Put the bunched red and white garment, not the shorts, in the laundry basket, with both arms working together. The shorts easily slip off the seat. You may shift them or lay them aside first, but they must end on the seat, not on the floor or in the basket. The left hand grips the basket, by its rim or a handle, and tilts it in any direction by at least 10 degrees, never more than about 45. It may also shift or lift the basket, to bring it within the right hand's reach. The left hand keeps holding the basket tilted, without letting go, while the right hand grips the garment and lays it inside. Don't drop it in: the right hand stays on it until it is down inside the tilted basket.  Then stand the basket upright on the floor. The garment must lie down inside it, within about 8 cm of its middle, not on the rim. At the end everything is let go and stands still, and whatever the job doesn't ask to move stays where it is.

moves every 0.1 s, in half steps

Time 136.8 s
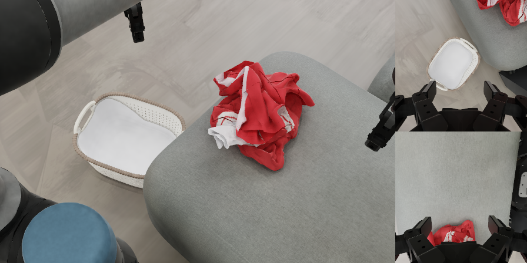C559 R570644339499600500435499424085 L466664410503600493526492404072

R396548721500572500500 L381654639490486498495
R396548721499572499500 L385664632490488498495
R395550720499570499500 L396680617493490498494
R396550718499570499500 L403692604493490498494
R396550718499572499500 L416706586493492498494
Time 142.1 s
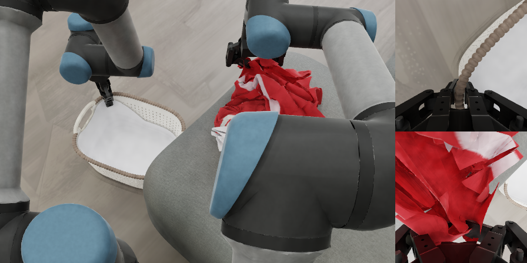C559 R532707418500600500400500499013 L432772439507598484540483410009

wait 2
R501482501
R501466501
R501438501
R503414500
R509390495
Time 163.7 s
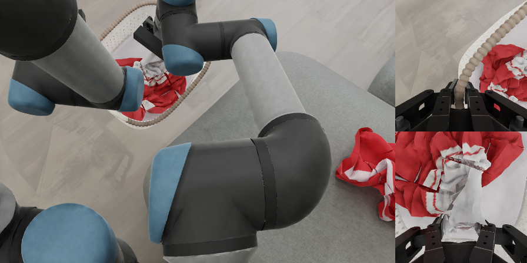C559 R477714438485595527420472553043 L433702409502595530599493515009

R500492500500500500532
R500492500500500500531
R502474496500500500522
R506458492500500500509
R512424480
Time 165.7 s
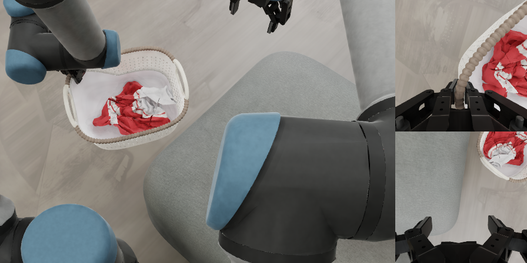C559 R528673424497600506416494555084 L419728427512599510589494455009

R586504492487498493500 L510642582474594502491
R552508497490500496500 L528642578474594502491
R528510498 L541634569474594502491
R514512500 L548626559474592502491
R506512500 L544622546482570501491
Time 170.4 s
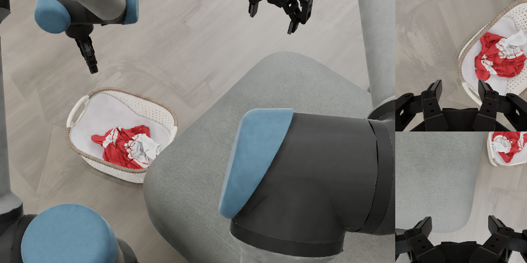C559 R539673423500600500416500554085 L424740449507598484540482410055

hold
hold
hold
hold
L501504499
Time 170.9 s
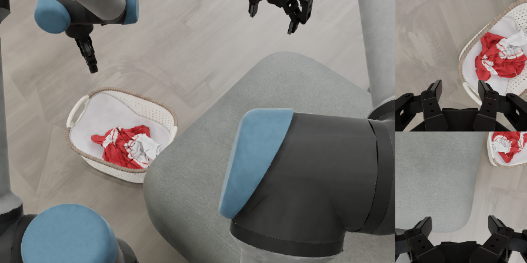C559 R539673423500600500416500554085 L424740449507598484540483410055

L500504497
hold
hold
hold
hold
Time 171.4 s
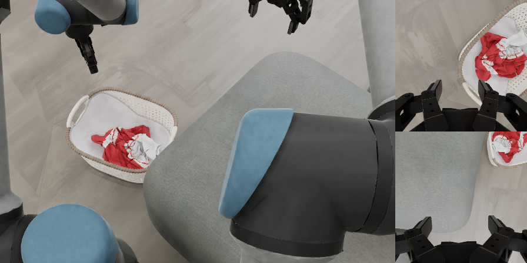C559 R539673423500600500416500554085 L424740449507598484540482410055

hold
hold
hold
hold
hold
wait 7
done
